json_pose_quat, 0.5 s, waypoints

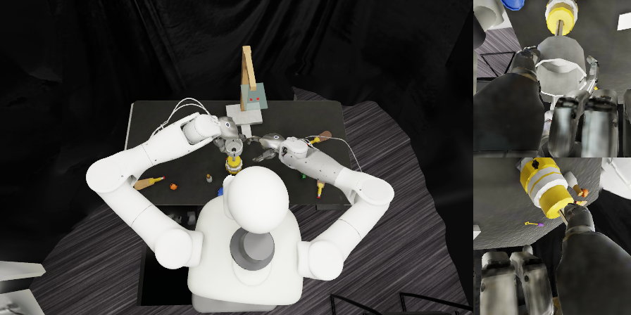R 443 -6 173, -17 53 -83, -94 -34 -3, 74, tips -52 -59 203, -48 -144 202, -17 -80 100, 3 -81 93, 21 -87 83. L 420 93 296, 0 -3 -100, 63 -78 2, 69, tips -44 65 201, -45 149 201, -13 80 100, 8 81 93, 26 87 83. Camera 1 43 1275, 35 2 -94, 9 -100 1
{"right": {"position": [0.443, -0.006, 0.173], "rotation": [0.179, -0.786, 0.546, 0.229], "gripper": 0.074, "thumb": [-0.052, -0.059, 0.203], "index": [-0.048, -0.144, 0.202], "middle": [-0.017, -0.080, 0.100], "ring": [0.003, -0.081, 0.093], "little": [0.021, -0.087, 0.083]}, "left": {"position": [0.420, 0.093, 0.296], "rotation": [0.013, 0.943, 0.334, -0.006], "gripper": 0.069, "thumb": [-0.044, 0.065, 0.201], "index": [-0.045, 0.149, 0.201], "middle": [-0.013, 0.080, 0.100], "ring": [0.008, 0.081, 0.093], "little": [0.026, 0.087, 0.083]}}

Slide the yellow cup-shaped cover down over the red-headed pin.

{"right": {"rotation": [0.178, -0.786, 0.546, 0.229], "gripper": 0.077, "thumb": [-0.051, -0.059, 0.203]}, "left": {"position": [0.414, 0.092, 0.290], "rotation": [0.002, 0.951, 0.309, 0.002], "gripper": 0.025}}
